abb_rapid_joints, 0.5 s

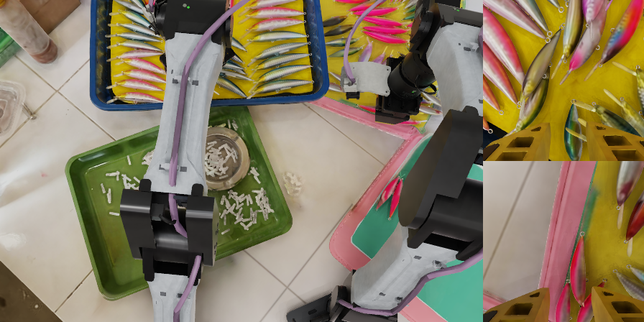R joints -37 117 87 -63 -4 -96, 300 -363 42, 1 9 -100, 85 -52 -4, 30. L joints -28 142 140 -75 -14 -43, 480 -66 93, 29 12 -95, 28 -96 -3, 25. Camera 144 -16 768, 21 -9 -97, -39 -92 0
T_ROB_R: MoveAbsJ [-37.0,116.7,86.9,-63.3,-4.4,-96.2], vmax, fine, tool0;
T_ROB_R: g_MoveTo 29.6;
T_ROB_L: MoveAbsJ [-28.2,142.4,139.6,-75.3,-14.0,-43.1], vmax, fine, tool0;
T_ROB_L: g_MoveTo 25.5;

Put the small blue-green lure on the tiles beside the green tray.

T_ROB_R: MoveAbsJ [-36.4,116.6,84.3,-59.0,-3.5,-96.0], vmax, fine, tool0;
T_ROB_R: g_MoveTo 29.1;
T_ROB_L: MoveAbsJ [-28.2,141.7,138.0,-73.6,-14.0,-43.6], vmax, fine, tool0;
T_ROB_L: g_MoveTo 24.9;
